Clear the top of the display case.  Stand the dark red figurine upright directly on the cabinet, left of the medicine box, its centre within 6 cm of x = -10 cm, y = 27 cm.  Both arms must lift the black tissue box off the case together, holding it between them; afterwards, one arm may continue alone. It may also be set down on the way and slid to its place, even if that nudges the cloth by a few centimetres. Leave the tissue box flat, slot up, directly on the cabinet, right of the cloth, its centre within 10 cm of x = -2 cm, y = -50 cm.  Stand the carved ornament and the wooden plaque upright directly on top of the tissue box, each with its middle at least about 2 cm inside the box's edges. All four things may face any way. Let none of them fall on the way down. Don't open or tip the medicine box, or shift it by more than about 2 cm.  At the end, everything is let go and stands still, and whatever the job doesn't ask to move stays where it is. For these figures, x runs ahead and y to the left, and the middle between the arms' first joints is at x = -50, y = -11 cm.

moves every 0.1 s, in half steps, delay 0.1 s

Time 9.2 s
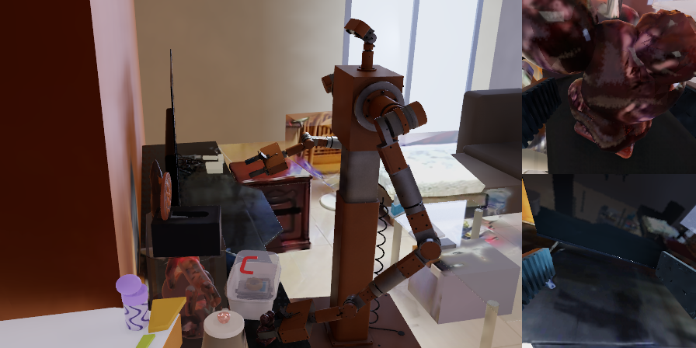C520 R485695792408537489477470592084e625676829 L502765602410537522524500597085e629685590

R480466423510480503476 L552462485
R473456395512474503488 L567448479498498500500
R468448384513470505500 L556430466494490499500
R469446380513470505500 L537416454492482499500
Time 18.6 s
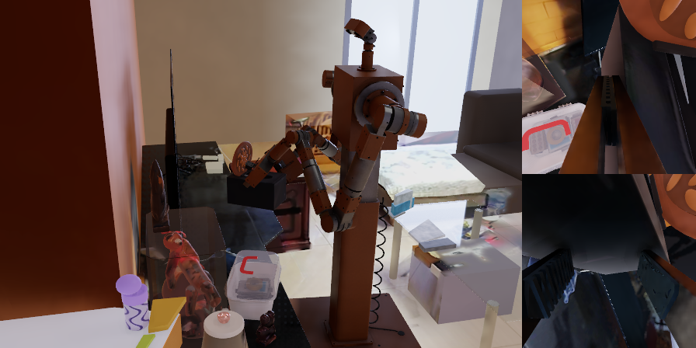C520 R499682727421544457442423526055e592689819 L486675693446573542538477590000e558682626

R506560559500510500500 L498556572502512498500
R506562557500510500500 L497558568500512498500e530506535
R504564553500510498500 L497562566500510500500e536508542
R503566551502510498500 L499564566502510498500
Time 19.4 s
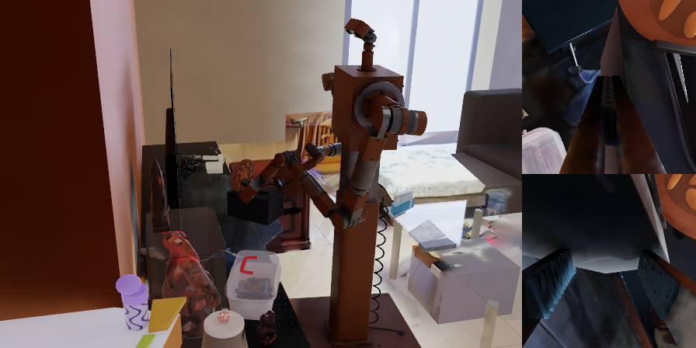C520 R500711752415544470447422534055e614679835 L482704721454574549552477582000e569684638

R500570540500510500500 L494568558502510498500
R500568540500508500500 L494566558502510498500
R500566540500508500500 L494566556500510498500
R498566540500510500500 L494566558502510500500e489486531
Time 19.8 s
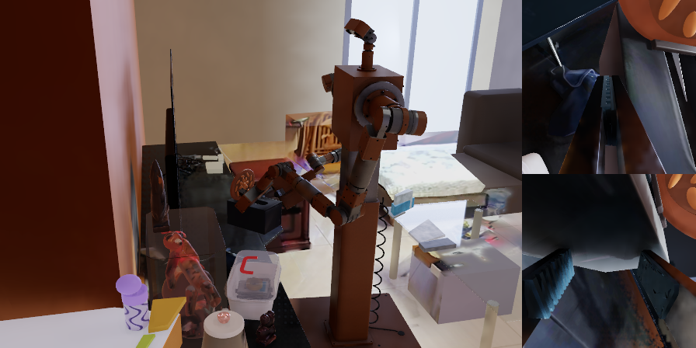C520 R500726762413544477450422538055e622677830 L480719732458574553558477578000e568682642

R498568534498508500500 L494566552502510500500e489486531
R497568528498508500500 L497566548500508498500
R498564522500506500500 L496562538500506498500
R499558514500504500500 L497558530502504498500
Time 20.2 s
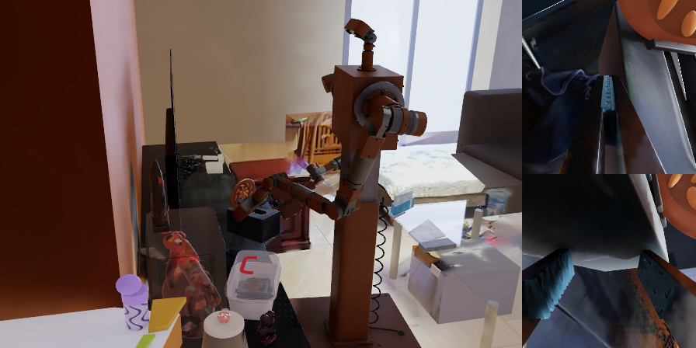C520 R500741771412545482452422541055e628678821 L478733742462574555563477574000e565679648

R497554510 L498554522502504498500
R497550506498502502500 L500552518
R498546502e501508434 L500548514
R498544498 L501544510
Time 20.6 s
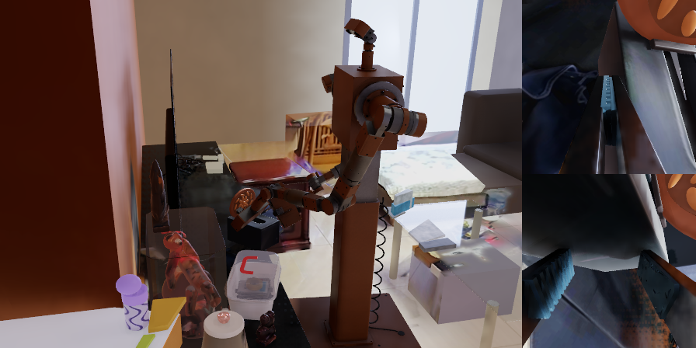C520 R500751774412544484453422542055e629680811 L477744745464574557565476572000e561677650

R496540496 L498540504
R496536496 L494538497
R497526494 L494528497e478488498
R499516494 L496518498e480490498
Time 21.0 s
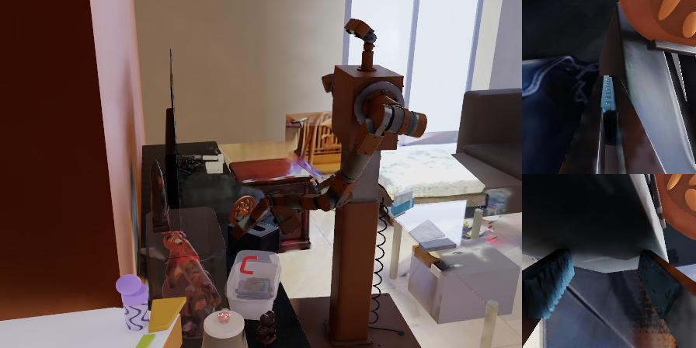C520 R500761774412544484453423543055e627681801 L477754746464574557565476572000e559674652

R498510496 L496512498
R498510498 L498510500
R498506498 L498504502
R500500500500500500500 L500500500
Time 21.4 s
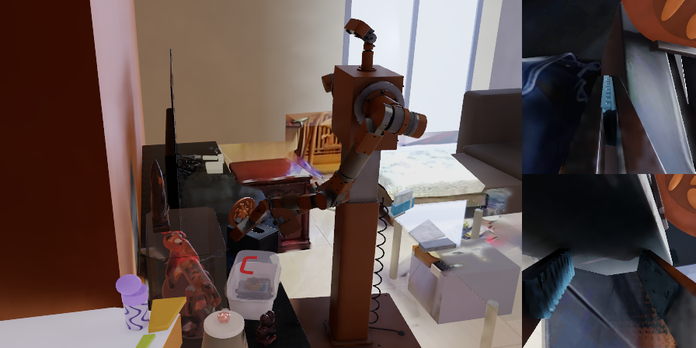C520 R500763774412544484454422543055e626682797 L475756746464573558565475572000e556673652

R500500500 L500500500
R501490494
R500490496
R500496496e501500506
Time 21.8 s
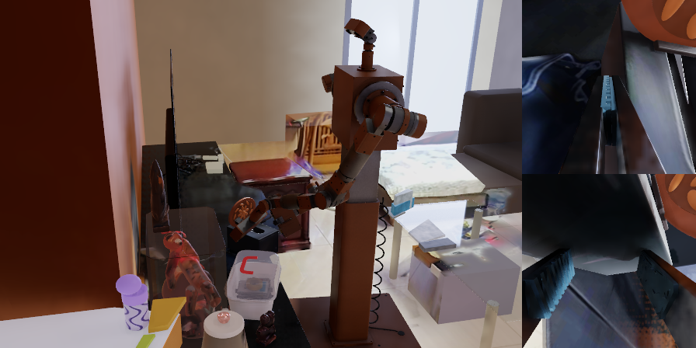C520 R500762774412544484453422542054e627682798 L476756746464573558565475572000e556672652

hold
hold
hold
hold
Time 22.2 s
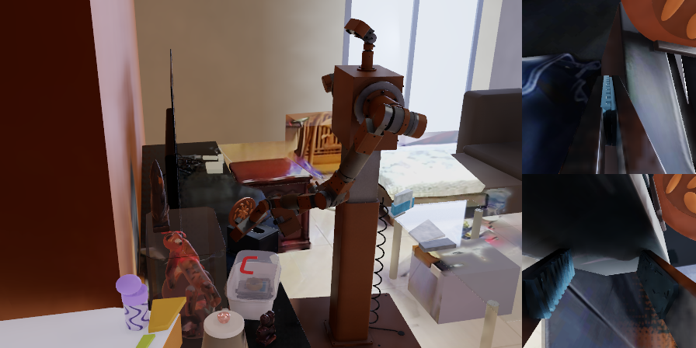C520 R500762774412544484454422542054e627682799 L476756746464573558565475572000e556672652

R522498498490500499460 L494488481
R547498497480500498460 L488476461500496500500
R577502476465504492460 L483448432500494504500
R597506454453510487468 L483426414500496504500
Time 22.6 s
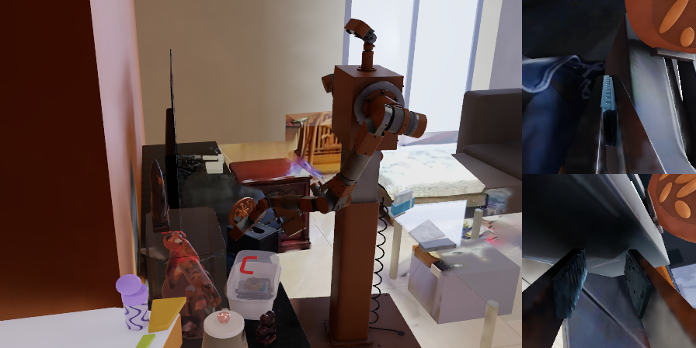C520 R506761771412542479453428552026e631680799 L475751741463573558563474573000e557676647

R598510432450514483480 L489406414497498506500
R589510419448518482492 L496392421497498510500
R566510411448518482500 L500388426499498510500e530524449
R546514408448518482500 L500390424499500510500e521516456
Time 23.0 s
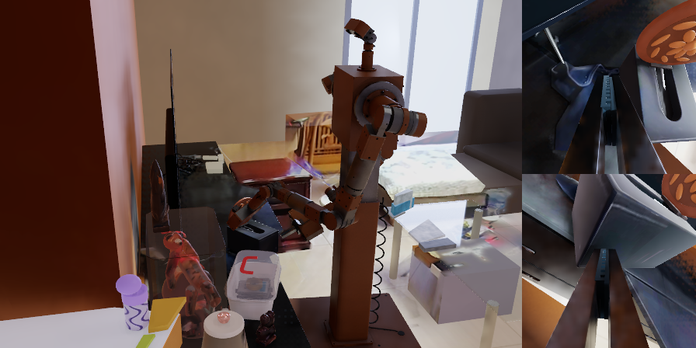C520 R525763757414543472454459579000e639675795 L473731724459572556563479575000e562682631

R485514414455516485500 L496388423499500510540
R436516419461514488500 L493390419499500510540
R424510440469512493500 L487392416501500510540
R434508459477508493500 L483396414499500510540
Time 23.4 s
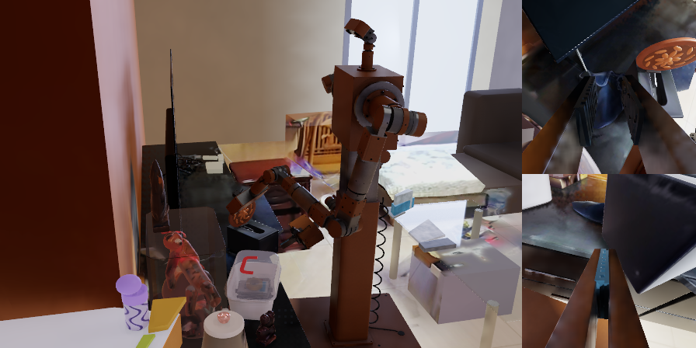C520 R520766740415542469462491592000e633678788 L473707708454570555565483574027e563684620

R451504487488504497500 L480398409499500512540
R463500508 L478398407501500512540e474484441
R472500519 L474404403501500512530
R474500521 L468406402501500512518
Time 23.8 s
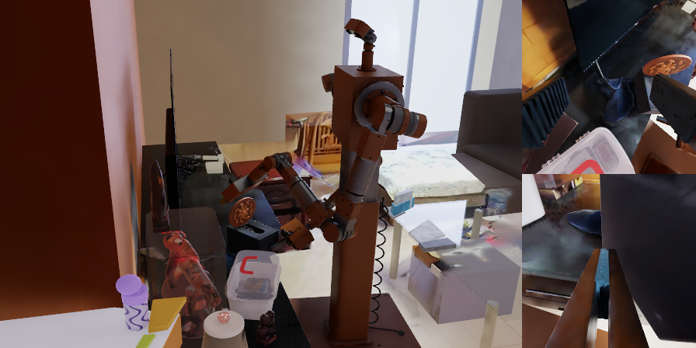C520 R511767737415542468464500593000e625682788 L469686689450566556566488574076e558681607

R465500528 L465410398501502512506
R458500538 L463412395503502512500
R451498545 L459418393503500512500
R449498545 L455420391503500512500
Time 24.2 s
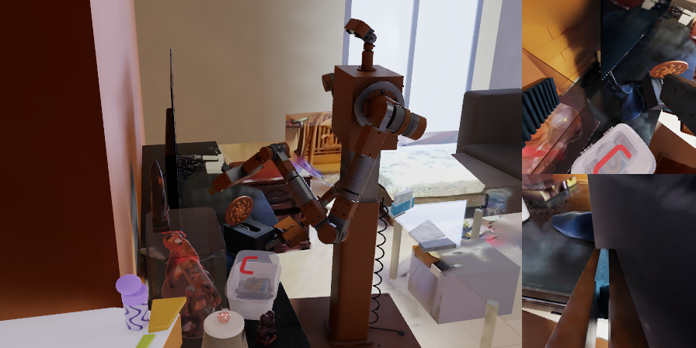C520 R504767743415542467464500593000e620685795 L463668668445560558568491573088e552674591

R447500545 L451424390503502512500
R449500545 L450428388503502512500
R449498547 L448434384503502510500
R449498547 L444436383503502510500
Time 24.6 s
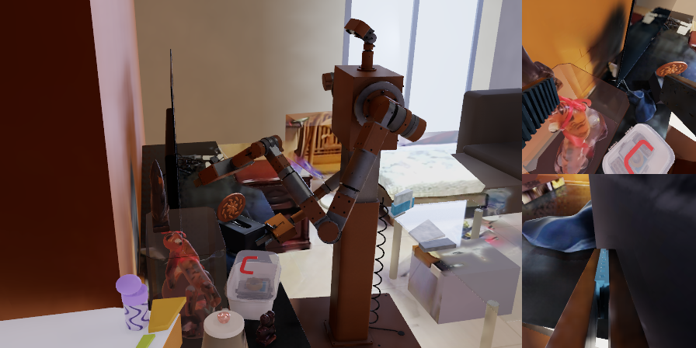C520 R493767752415542467464500593000e612687804 L453652646442554561570495571088e549664574

R451500541 L442436383503500512500
R458500536 L444438385505500513500
R497498510 L437442393505502511500
R534498488 L430446400505502511500
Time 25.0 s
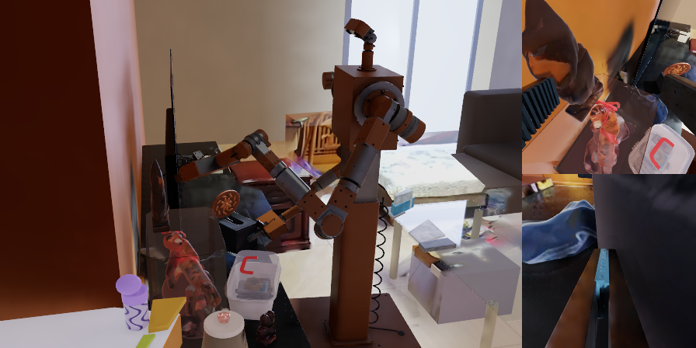C520 R485767760415542468464499593000e606688811 L442639623440547564572498569088e547653562

R571478492498504502500 L437470447503500508500
R592454504496510504500 L447496490
R589432534497516506500 L473504507
R574414558497518510500 L494498503
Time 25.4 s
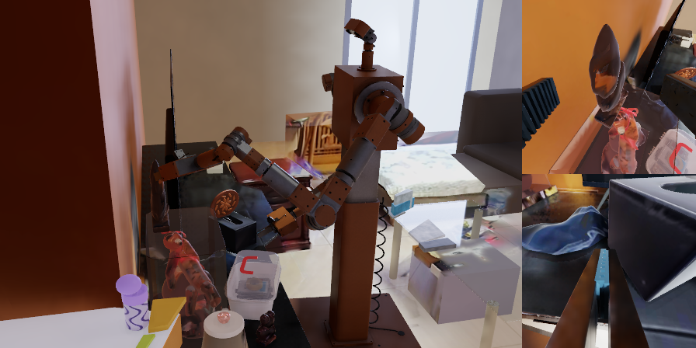C520 R498759761413539471469500595000e621683808 L430635614438543565572499569088e542646560

R567410566497518510500
R565414565497518508500
R549436546497514506500
R535456532500510504500
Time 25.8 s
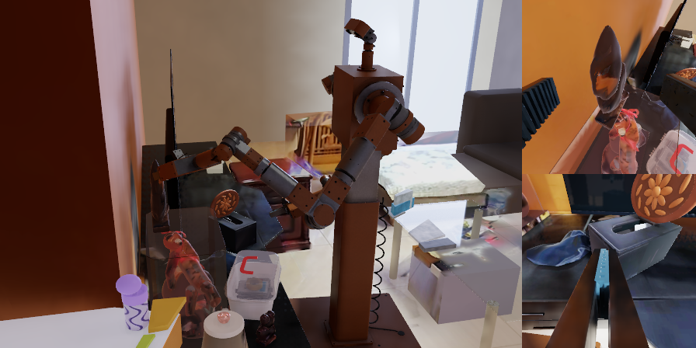C520 R510742772407533481480500598000e641673805 L430635614438543566572499569088e541646561

R516478516
R508496505e505496507
hold
hold
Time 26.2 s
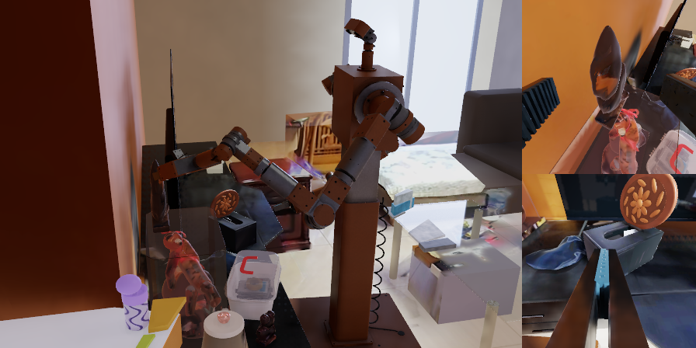C520 R515736776406531485485500599000e647668803 L430635614438543566572500569088e541646561

hold
hold
Le500502500
Le500500500
Le500500500
Le500500500
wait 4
L489506511
L480512522
L466522539500502500500
